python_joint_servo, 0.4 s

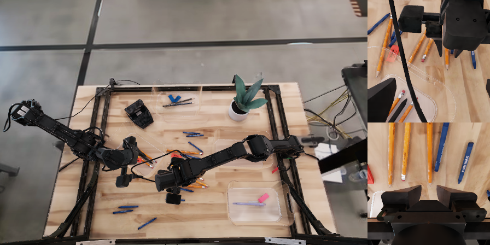R joints 16 143 121 -51 7 22, -136 77 40, 3 34 -94, -99 11 0, 28. L joints -28 59 43 -34 -15 -19, -94 185 177, -6 -68 -73, -100 5 3, 79. Camera -307 7 1033, 42 1 -91, -1 -100 -2
right.servo_j([0.282, 2.496, 2.114, -0.886, 0.124, 0.384])
right.gripper.move(0.028)
left.servo_j([-0.480, 1.038, 0.745, -0.585, -0.260, -0.337])
left.gripper.move(0.079)

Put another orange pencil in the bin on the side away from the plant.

right.servo_j([0.286, 2.503, 2.085, -0.849, 0.125, 0.388])
right.gripper.move(0.023)
